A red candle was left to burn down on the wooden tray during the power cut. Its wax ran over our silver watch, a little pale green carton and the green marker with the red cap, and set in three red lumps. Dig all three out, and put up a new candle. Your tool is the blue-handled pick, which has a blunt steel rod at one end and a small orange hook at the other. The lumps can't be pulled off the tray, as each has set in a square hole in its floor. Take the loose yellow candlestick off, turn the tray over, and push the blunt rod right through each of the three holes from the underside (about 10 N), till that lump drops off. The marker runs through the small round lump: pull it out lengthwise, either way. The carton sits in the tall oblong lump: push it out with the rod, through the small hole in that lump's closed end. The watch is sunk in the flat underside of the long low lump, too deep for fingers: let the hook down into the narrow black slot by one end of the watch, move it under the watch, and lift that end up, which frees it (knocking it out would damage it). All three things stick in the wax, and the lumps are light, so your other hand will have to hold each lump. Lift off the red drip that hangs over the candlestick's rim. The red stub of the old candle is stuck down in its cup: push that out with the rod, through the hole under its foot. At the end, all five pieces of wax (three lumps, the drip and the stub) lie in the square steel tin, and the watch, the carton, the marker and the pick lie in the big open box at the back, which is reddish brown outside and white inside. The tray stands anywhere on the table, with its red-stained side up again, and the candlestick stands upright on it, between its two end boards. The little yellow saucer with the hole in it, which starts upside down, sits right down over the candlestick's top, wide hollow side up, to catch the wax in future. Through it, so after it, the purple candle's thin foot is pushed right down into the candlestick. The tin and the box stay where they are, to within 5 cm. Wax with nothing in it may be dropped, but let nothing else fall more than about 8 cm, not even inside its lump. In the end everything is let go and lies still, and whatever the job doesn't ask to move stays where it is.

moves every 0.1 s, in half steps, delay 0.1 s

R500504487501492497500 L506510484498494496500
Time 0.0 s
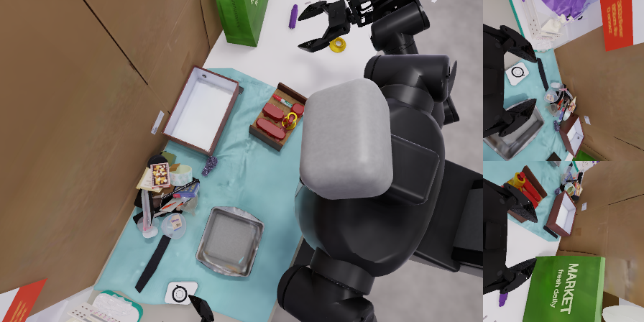C580 R541709392418557503504501600092e627689315 L452709188443560557571501570092e567689176

R501508473503484497500 L512522468498488495500
R503520444505466491487 L526546436496474486490
R503530420506452489487e558450517 L536564411495462480490e541476499
R505536410507446486480e563440528 L540570400495458478484e540472497
R511540405507446481486 L545574396493460479488
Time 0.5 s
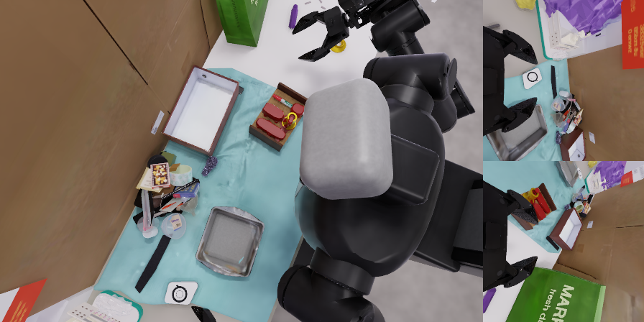C580 R540712379423562484476496597081e634684318 L457719174439567543555497584084e572687177

R509538404508446483483 L543572397493460479485
R506534403509444485488 L544572399495460478489
R506534403507444486483e526454556 L542570399495460478486e502494490
R504532403507444486488e523452569 L540572400495458480490e494498487
R508532406508444483484 L540568400493460479486
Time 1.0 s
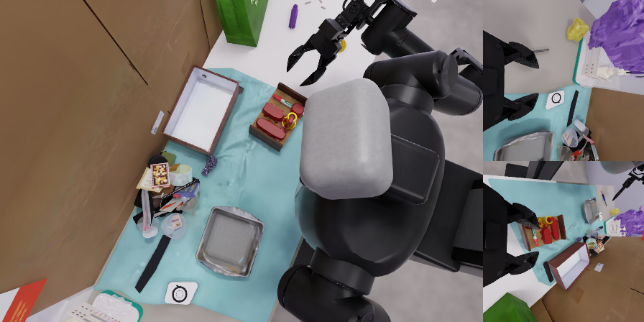C580 R542720355447573457432494573057e641674328 L467738147442580516520495598064e574686177

R508530406509444485489 L539568403493462479490
R506524421506454489487 L527554420495468485489
R505520434503462492491 L525546434497472488493
R502512457502474495493e491474552 L514530454497482493494
R501508473503484497500e494474545 L507520473498488495500
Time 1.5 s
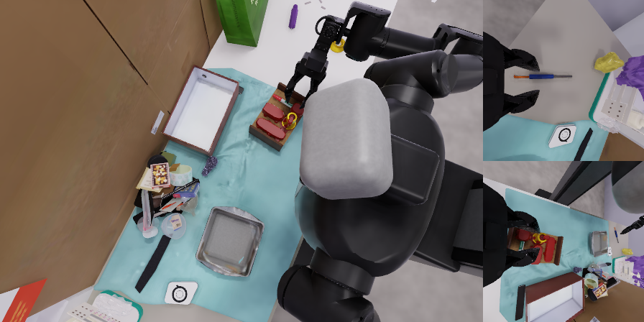C580 R543726336475580446408499540038e640668343 L476753127453588496490499599049e569688176

R505504487501492497500 L502508486499494498500e495496489
R503502492 L498502496e501492488
L504498494
L502498495
hold
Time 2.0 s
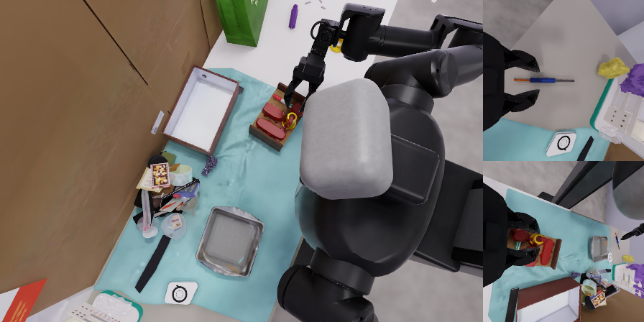C580 R543727334479581445406500535036e640665348 L477754124455589494486500599047e567688174

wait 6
R499510494500502500500 L493510499
R500518485 L488522499
R500528471500502500495 L477538502502502499492
R497536464500504500495 L470550503502502499492
R497530469499502498495 L475542503500502500491
R496520477 L483532506502502499495e489502494
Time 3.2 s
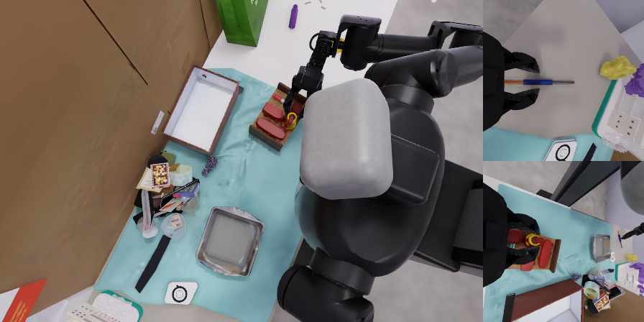C580 R543734329478581446407500538032e640666347 L473762123455589494487500599041e564690174

R493510490 L488520503e495496489
R496506495 L494512501
R496504500501500502469 L499506503500500500462
R496502502501500502469 L499504503500500500462
R501500502500500500479 L498502505500500500473
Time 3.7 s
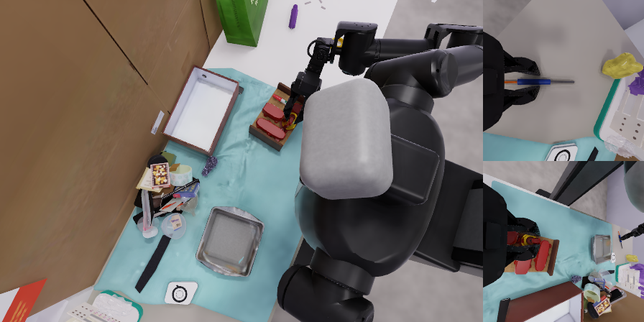C580 R542736326478581445407500537018e639666347 L471765122455589494487500599022e562690173

R501500502500500500485 L498502505500500500485
R501500502500500500485 L498502505500500500485
R501500502500500500485 L498502505501500502485
L498502505
L500502504
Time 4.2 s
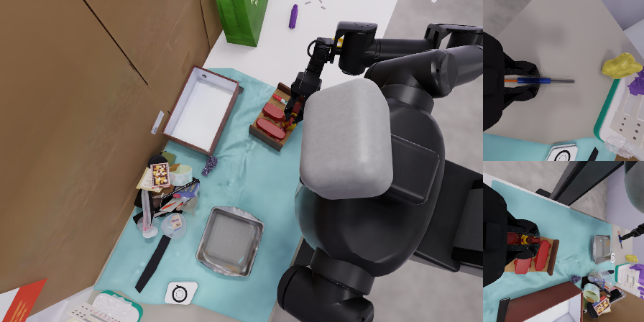C580 R542736326478581445407500537016e639666347 L471765122455589494487501599016e562690173

L500502504
L500502504
L500502504
L500502504
L500502504
L500502504
R500494500 L500488504
R500486500 L500476504
R496464495 L510444517499516498490
R491444491 L521418532499532498490
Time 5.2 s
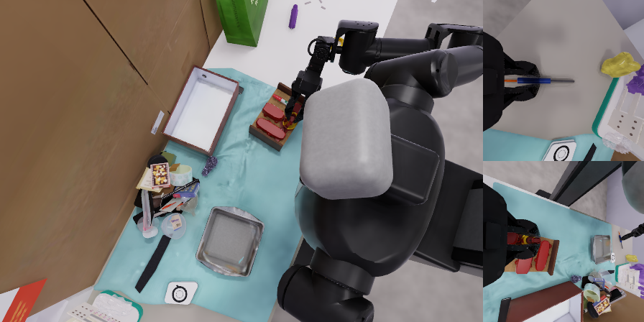C580 R542734327478581445407501538016e639667346 L471762125455589496489498599016e564688172

R472446469494502505490 L539412552499554498490
R456454447486502508490 L553418573501570497490
R431478411474504514490 L559448572500568496490e571390454
R411500387463508521490 L555472567500562496490e551402463
R411510373462508517490 L559488572501564493490
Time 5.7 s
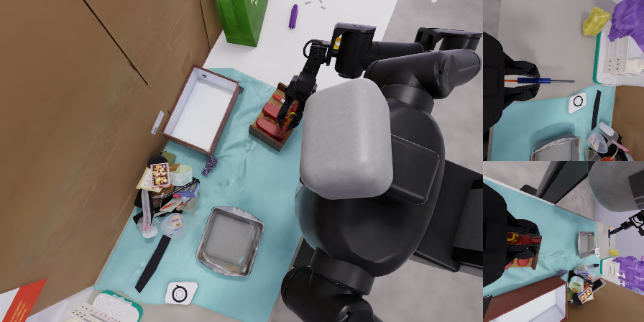C580 R531725314471571436409499541016e635672345 L481745143460589521539496592016e580668162

R414510374465508516490 L558494579502566495490
R417508371475504513490 L559498581503568497490
R421508369482504508490 L559498581503568497490
R421502365486502508490 L552498571502560495490e489442466
R423502364488502508490 L546498563502552495490e482450464
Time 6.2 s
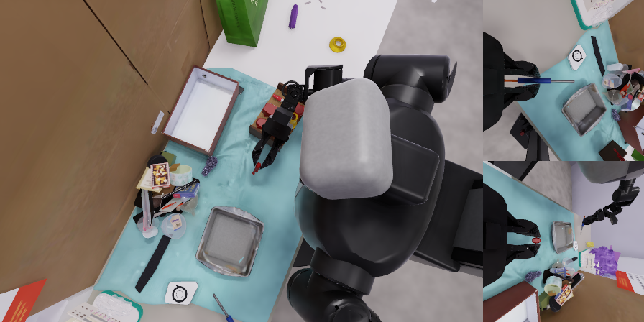C580 R510729282459551425412500548016e623689335 L495743163481589542584492554016e585653157

R425506365492502506490 L533498544501540497490
R429512368494502505490 L523500531501526497490
R441520384 L511500515501512497490
R453532401498502501490 L505500506
R460544417504504498490
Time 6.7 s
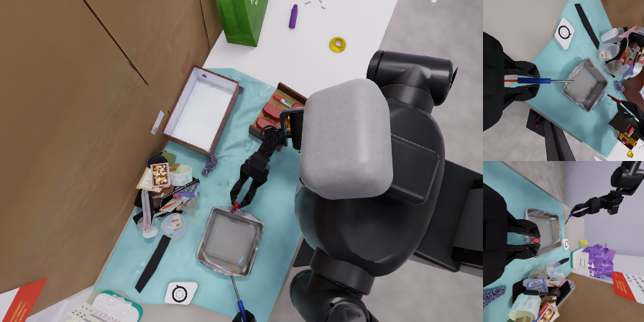C580 R493735252455546423414500551016e606700320 L501742172494588547594490532016e582647152

R468550420503502497490e445514485
R472546434504500498490e446512503
R476542447506500499490 Le494488492
R483526462 Le494486492
R491514476e472504511
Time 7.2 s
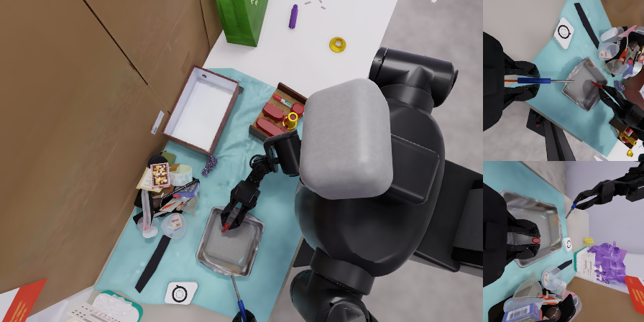C580 R486746235454549426415500553016e595703315 L501742172494588547594490531016e581646151

R494506492502500499525e480502520
R497500499503498501525
R497494497501500502521
R497496499501500502508
R497496499
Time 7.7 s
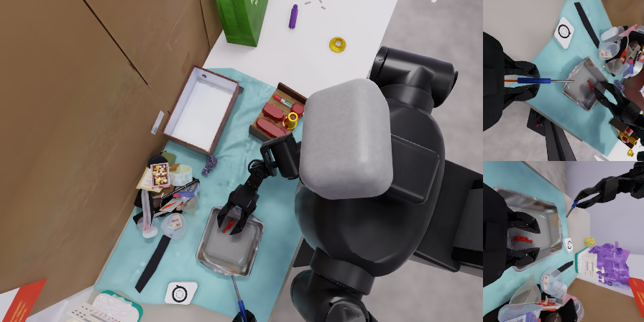C580 R485748233455550427415501553038e592704316 L501742172494588547595490531016e581645151

R497494499
R497496499
R497496499
R497496499
R497496499
R497496499
R498496501
R498496501
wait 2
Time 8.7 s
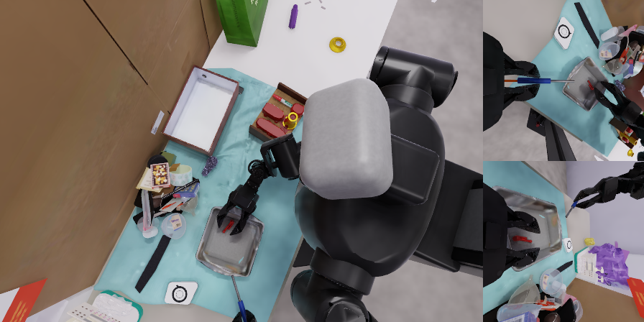C580 R485748233454550427415500553039e593703317 L501742172494588547595490531016e581645151

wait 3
R507488516498500501500
R513474534495500502500
R530452566491500504500
R543436590489500505500e563478577
R554444609494502505500e578466583
R564460616497502503500
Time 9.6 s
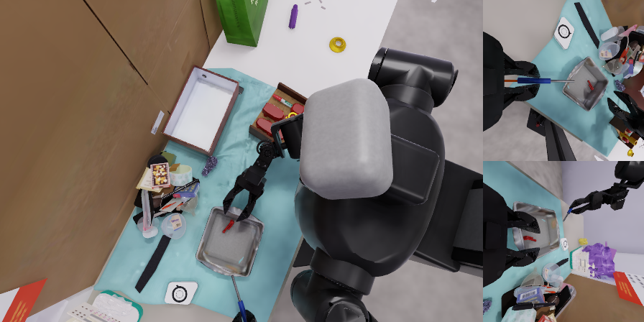C580 R491737248453544423415500552039e603700327 L501742172494588547595490531016e581645151

R575478617498502501508
R580490622499504498508
R585494624501504497511
R586496626501504497508
R586498626503502497509e578410532
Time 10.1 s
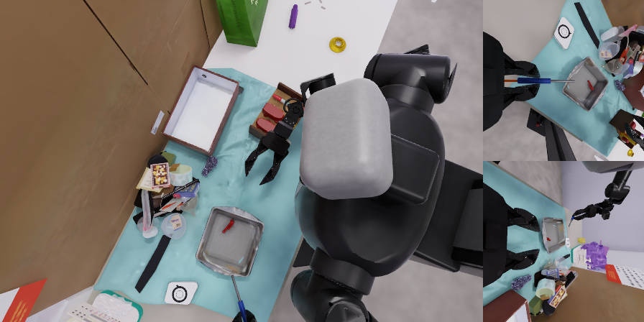C580 R510730277450541423416499554049e624683345 L501742172494588547595490531016e581645151

R586500626503502497506e572412518
R584502627501504497509
R586508630503504497506
R579512625502504495500
R572516619502504495500
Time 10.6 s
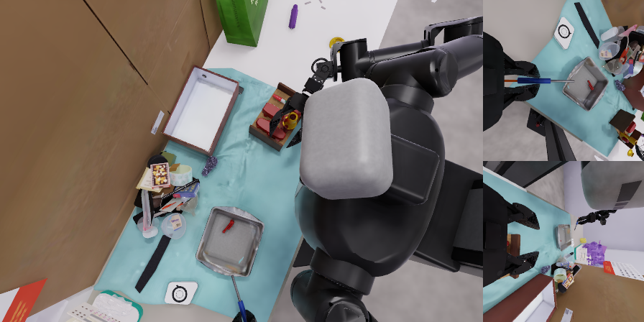C580 R531728308450541424416499555060e639664350 L501742172494588547595490531016e581645151

R566518615e514486492
R565518613e506498493
R553516601
R544514588
R529508559
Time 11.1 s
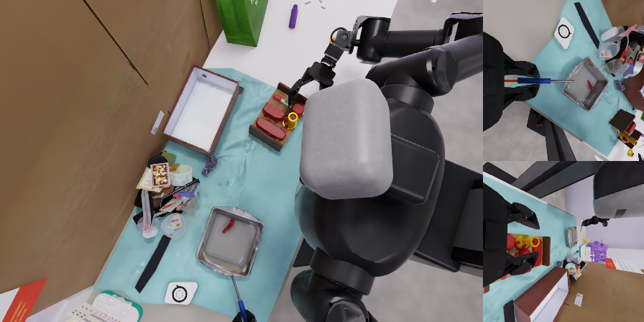C580 R547731334450542424417500555061e641660350 L501742172494588547595490531016e581645151

R517506538
R508502518
R501500508
hold
hold
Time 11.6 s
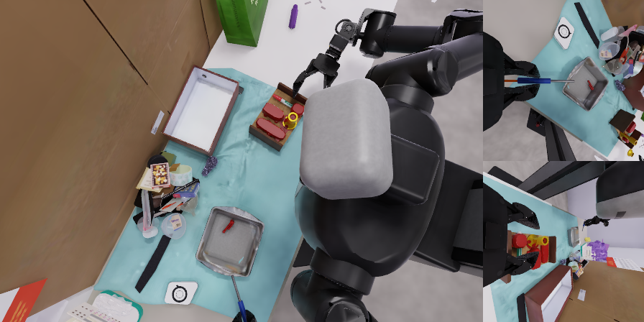C580 R550732341449542425417500556061e640660351 L501742172494588547595490531016e581645151

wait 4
R498508495
R492516488
R484530470
R476540458
R476534456498500501496
R475524461
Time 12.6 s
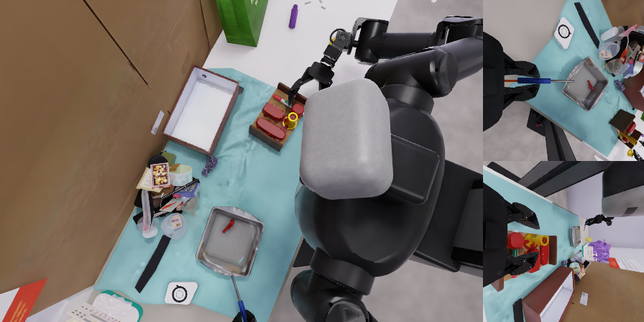C580 R546738335449543425417500556060e639664350 L501742172494588547595490531016e581645151

R481518469
R482512471
R488510479
R492504486
R497502493500500500460
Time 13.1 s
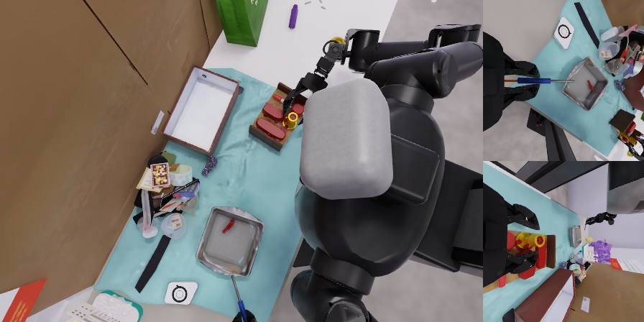C580 R542742329449542425417500556057e637668349 L501742172494588547595490531016e581645151

R498500496500500500460
R498502496500500500460
R499502498500500500467
R499500498500500500467
R501500497500500500467
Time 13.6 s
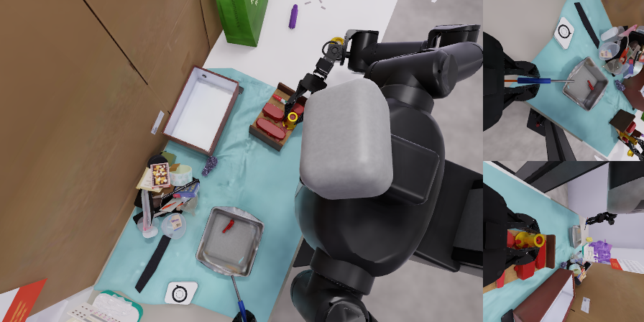C580 R542742328450542425417500556034e637668349 L501742172494588547595490531016e581645151

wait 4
R499490498
R499480498
R497454499
R497432497
R478424471495506494490
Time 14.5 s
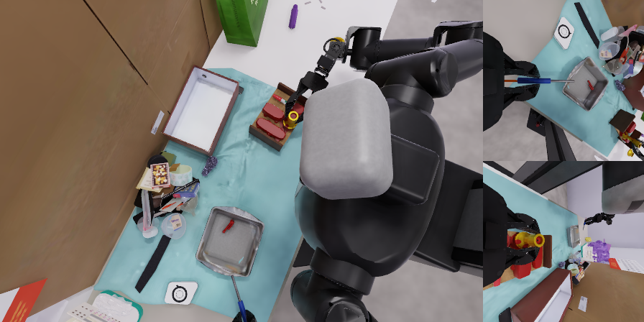C580 R542736328449542425417500556034e639664349 L501742172494588547595490531016e581645151

R462428445489510485490
R445458404477518473490
R433490383470526463490e490526493
R431500364465526461490e475558485
R423496366466528463490
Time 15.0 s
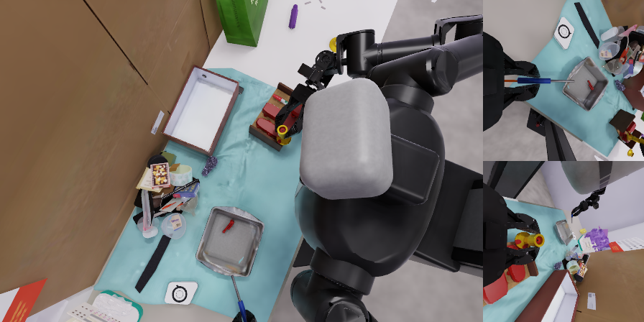C580 R529728309446543427433531568034e641662348 L501742172494588547595490531016e581645151

R424496368465528461490
R422494367464528464490 Le496490495
R416492369465528466490 Le496490495
R416492369464528464490
R415494372463530462490e413586329
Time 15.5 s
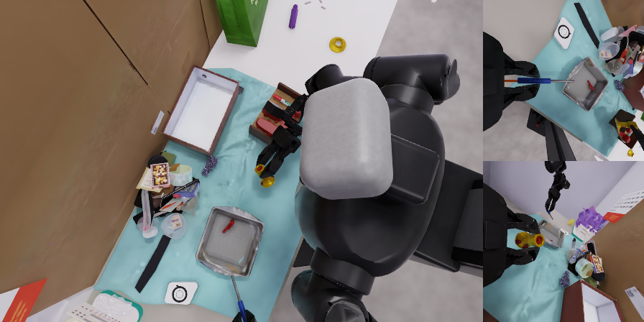C580 R511731276443544430474570566034e627686331 L501742172494588547595490531016e581644150

R418498373465532461490e414554317
R420498372464532459490
R423502370462530460490
R437514381466526465490e458516490 L498500501
R458526385472518467490e460516509 L499500503
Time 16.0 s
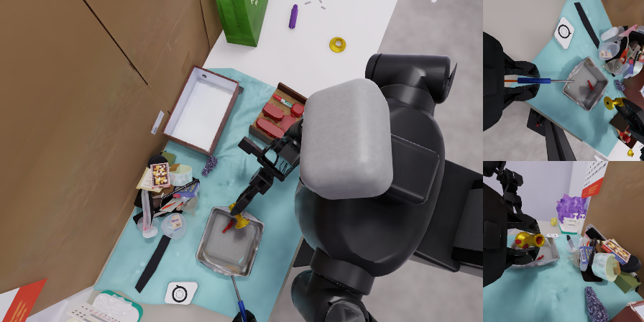C580 R490733247438544435521589541034e610697299 L501742172494588547595490531016e581644150

R485518428485506481490
R500502467496498495490
R497498497
R498496496
R498496496
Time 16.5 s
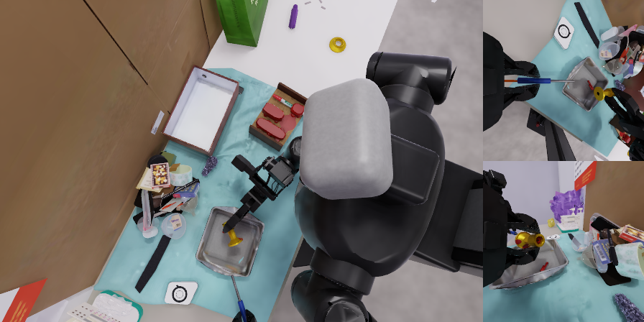C580 R487736235440546435534589531034e605699300 L501742172494588547595490531016e581644150

R499496498
R499498498
hold
R499496498
R499496498
R499496498
R499498498
R499498498
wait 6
R496504491496500502490 L501500508
R493510484492500501490 L505500515500498500490
R490522467486498498490e475512522 L509500535501492497490
R485530456481498498490e464516527 L514502546500490496490
R489534457484496499490 L515502548500492496490
R490528463486498498490 L515500542500492496490
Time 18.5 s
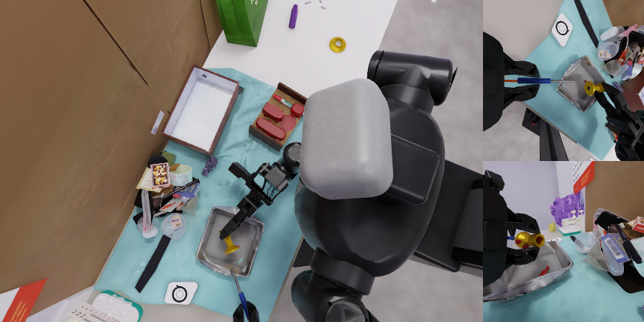C580 R484740228440538430533592521034e601701303 L502743179493589546592488536016e583644152

R489516476491500500490 L511500528
R495510485494500501490e479508531 L508500518
R498504495e485508535 L505502506e495488494
R505504496 Le495488494
hold
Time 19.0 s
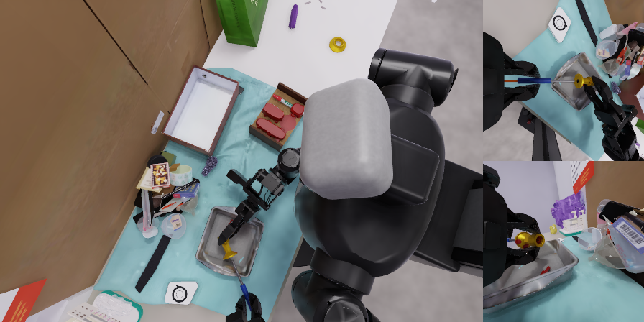C580 R482743224440533427533593514034e596703306 L504743185493589546591487539016e584643153

hold
hold
L499498503
L496498506
L491498515500498500490
L488498521
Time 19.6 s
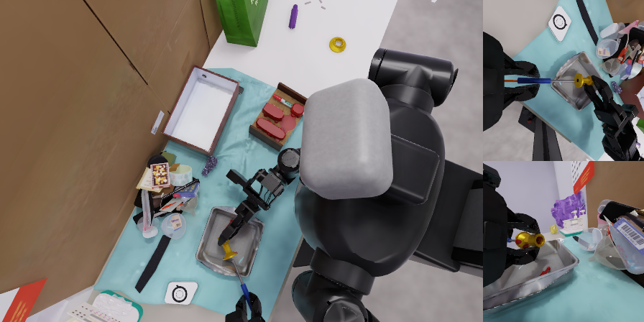C580 R482743223440533427533593515034e596703307 L504743185493589545591487540016e583643152

L485498531
L484498532
L481498540
R503498497 L477498550
L478498548
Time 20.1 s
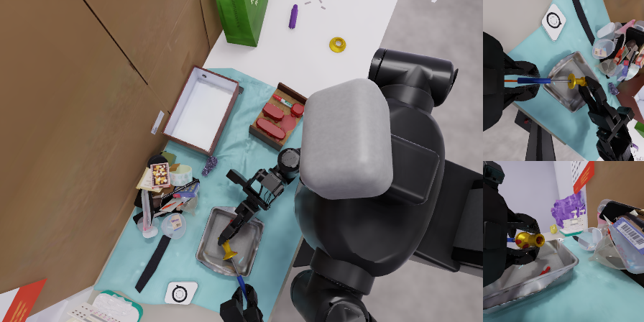C580 R482743223440533427533593515034e596703307 L500743192493589545590486541016e580646151

L482496541
L484498533
L485498531
L485498529
L485498529
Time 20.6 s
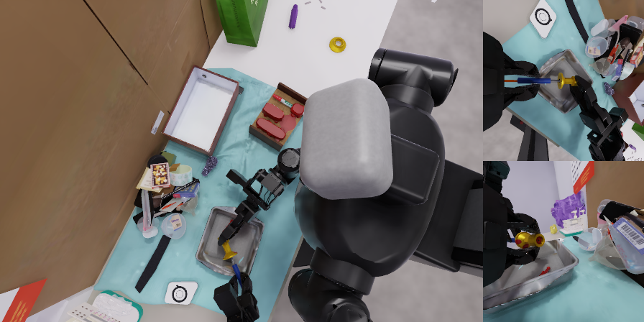C580 R482743223440533427533593515034e596703307 L497743201493589545590486541016e575651149

L489498520
L497498508
L512498473
L524498443
R499504503 L534504421
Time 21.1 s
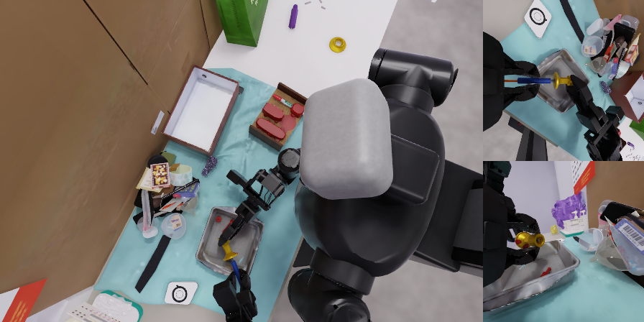C580 R483743223440532427533593514034e596703307 L496742201493588546591487539016e575651149

R497504503 L533504419
R499504503 L529502429
L524502441
L515502460
L509502472
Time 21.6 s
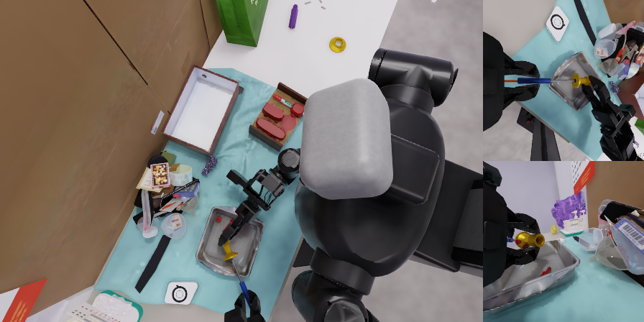C580 R483743223440533427533593514034e596703307 L503743186493589546591487539016e583643152

L505500487e498486495
L503500492e495488494
L502500495
L500500496
L498500496
